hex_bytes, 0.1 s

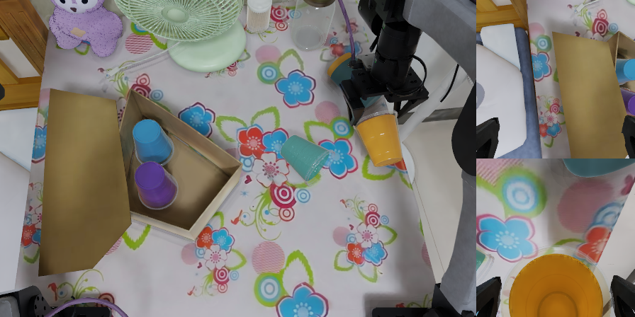R 254 620 359, 5 96 -28, 98 -1 18, 80. L -345 404 268, 0 89 45, 100 -1 1, 90. Camera 712, 0 92 40, 100 0 0

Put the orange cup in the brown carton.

8008038088008008001EF800800800800800800000
